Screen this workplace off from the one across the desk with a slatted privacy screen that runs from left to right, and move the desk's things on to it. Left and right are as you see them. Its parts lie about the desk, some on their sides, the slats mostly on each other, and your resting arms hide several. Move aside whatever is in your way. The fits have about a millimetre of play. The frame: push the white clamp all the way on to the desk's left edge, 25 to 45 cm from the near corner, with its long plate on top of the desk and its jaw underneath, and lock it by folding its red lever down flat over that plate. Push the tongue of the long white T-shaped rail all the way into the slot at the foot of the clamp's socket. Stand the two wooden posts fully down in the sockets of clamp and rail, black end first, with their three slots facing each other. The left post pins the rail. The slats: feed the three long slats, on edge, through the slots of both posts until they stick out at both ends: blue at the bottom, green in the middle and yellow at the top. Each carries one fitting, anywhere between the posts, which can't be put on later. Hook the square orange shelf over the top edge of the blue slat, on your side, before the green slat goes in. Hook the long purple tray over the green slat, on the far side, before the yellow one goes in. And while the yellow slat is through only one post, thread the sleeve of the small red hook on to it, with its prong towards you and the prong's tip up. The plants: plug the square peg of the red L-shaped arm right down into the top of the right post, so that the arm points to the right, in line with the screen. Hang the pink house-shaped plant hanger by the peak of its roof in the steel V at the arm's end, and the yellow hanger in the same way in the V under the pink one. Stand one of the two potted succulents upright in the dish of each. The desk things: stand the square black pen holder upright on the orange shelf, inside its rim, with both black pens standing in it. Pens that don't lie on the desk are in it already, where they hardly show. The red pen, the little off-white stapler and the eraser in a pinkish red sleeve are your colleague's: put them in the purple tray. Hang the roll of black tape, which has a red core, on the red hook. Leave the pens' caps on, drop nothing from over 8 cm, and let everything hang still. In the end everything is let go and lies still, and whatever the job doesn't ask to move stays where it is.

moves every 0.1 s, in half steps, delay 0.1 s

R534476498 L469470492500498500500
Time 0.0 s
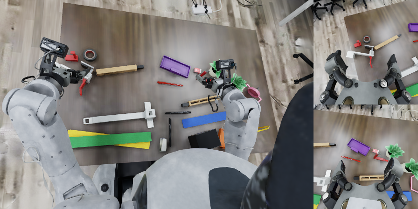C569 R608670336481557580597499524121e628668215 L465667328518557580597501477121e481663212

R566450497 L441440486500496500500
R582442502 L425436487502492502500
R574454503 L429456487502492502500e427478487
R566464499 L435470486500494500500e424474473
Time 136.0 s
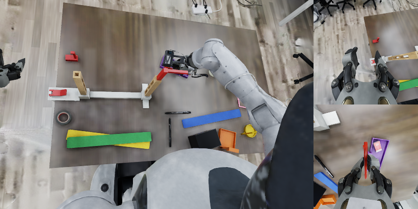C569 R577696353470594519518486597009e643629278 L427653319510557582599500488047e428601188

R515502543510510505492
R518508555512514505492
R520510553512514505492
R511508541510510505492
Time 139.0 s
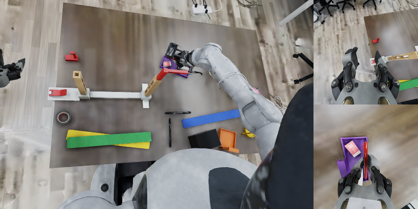C569 R582710369469588536532474591009e636633278 L427653319510557582599500488047e428601188

hold
R500500500500498500514
hold
hold
R500498502502500500492
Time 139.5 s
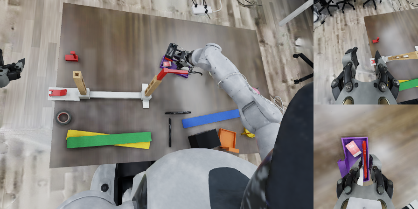C569 R582710369469588535531474592020e636633278 L427653319510557582599500488047e428601188

R500498502502500500490
R500500500500500500493
hold
hold
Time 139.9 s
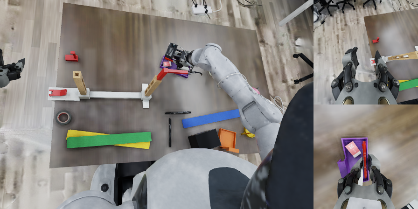C569 R582710370469588536531474591012e636633278 L427653319510557582599500488047e428601188

hold
hold
R500500500500500500518
R500500500500500500518
R500500500500500500512
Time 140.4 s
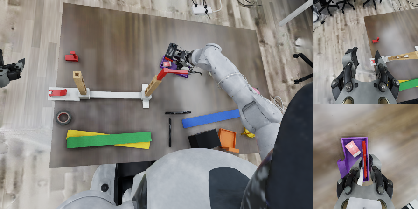C569 R582710370469588536531474591027e636633278 L427653319510557582599500488047e428601188

hold
hold
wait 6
R504490496
R507480491
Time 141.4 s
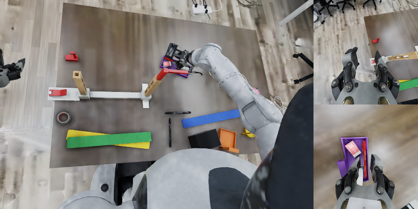C569 R582708369469588535530474592029e638632278 L427653319510557582599500488047e428601188

R513466489
R517462487
R526450466498496506500
R532444446497490510500
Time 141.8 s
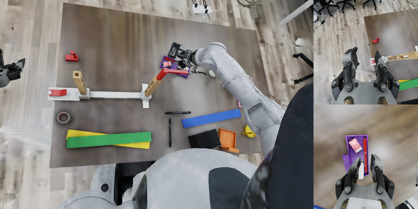C569 R584701365466588534530475592029e645631275 L427653319510557582599500488047e428601188

R542456439497490510500
R542472439497490510500
R540480435497488508500
R529486458498494506500
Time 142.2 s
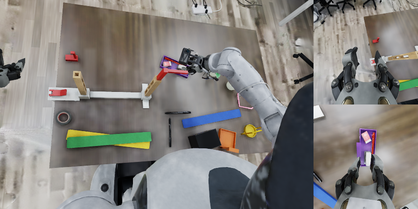C569 R591694352457586528523480595029e658629267 L427653319510557582599500488047e428601188

R527488458498494506540
R528486444497490510540
R538486435495488510540
R531492456496492506540
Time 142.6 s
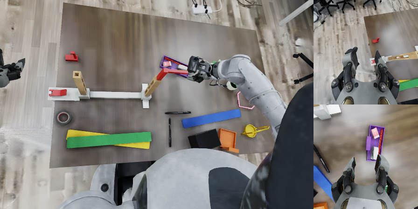C569 R596691340449583522517484597080e668626259 L427653319510557582599500488047e428601188

R529492458498494506540
R528490444497490510527
R539492433495488510512
R531496456498494506500
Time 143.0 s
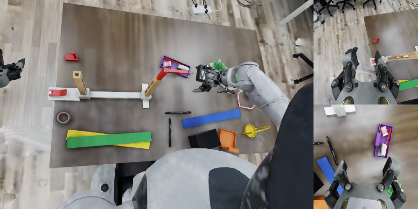C569 R600690330442580517511488599114e674623252 L427653319510557582599500488047e428601188

R531496456498494506500
R530492442497490508500
R540496435495488508500
R529498456496492506500
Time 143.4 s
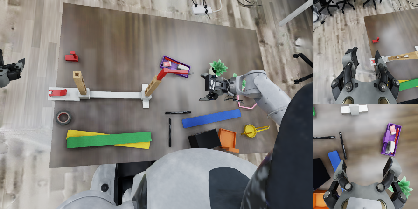C569 R606688319436576510504490599114e680618244 L427653319510557582599500488047e428601188

R529500456496494506500
R528496442497490510500
R537498433495488508500
R529500454496492504500
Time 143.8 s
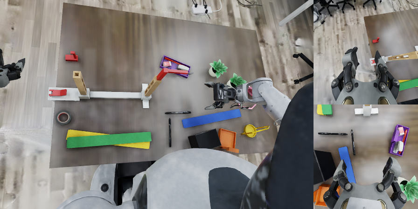C569 R611688308430572503498493600114e683613238 L427653319510557582599500488047e428601188

R529500454496494506500
R530500440497490510500
R539504431495488508500
R527504452494492504500
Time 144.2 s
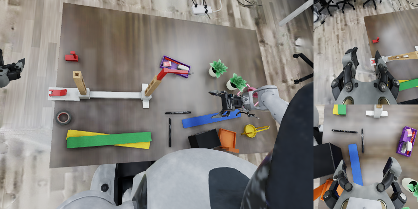C569 R616687298426567497491494599114e685609233 L427653319510557582599500488047e428601188

R527504454496494506500
R530504442497490510500
R539510431495488508500
R527508454496494504500
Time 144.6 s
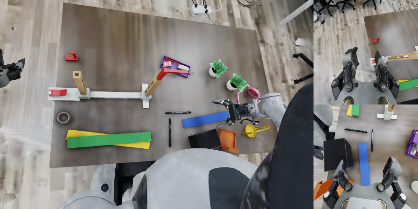C569 R622688286422561490484496599114e687605229 L427653319510557582599500488047e428601188

R527508454494494506500
R530508442495488510500
R536514437495490508500
R525512456496494504500
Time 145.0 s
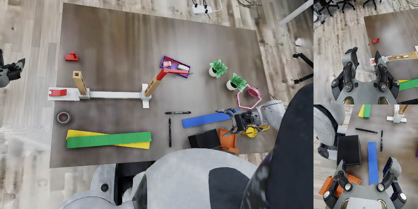C569 R626689276419556483478497597114e687603228 L427653319510557582599500488047e428601188

R522516464496494502500
R518518469498494504500
R514520473498496504500
R508516477498496504500
